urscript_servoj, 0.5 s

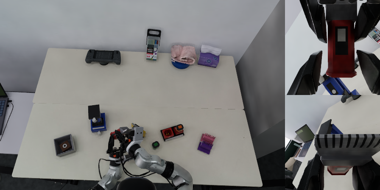R joints -54 -20 46 -18 92 8 -53, 326 90 185, 75 61 -27, 33 -69 -64, 40. L joints -13 24 -35 -4 35 3 53, 312 106 162, 86 -5 51, 34 -70 -63, 49. Camera 26 -6 1099, 47 1 -88, 4 -100 1
servoj([-0.9489, -0.3549, 0.7954, -0.3127, 1.6128, 0.1316, -0.9228]) # right
rq_move(131) # right
servoj([-0.2189, 0.4201, -0.6083, -0.0652, 0.6064, 0.0480, 0.9164]) # left
rq_move(101) # left

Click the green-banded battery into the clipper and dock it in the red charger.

servoj([-0.9602, -0.4308, 0.7269, -0.3358, 1.6557, 0.1484, -0.8720]) # right
rq_move(255) # right
servoj([-0.1498, 0.4774, -0.6629, -0.0723, 0.7184, 0.0411, 0.9591]) # left
rq_move(100) # left
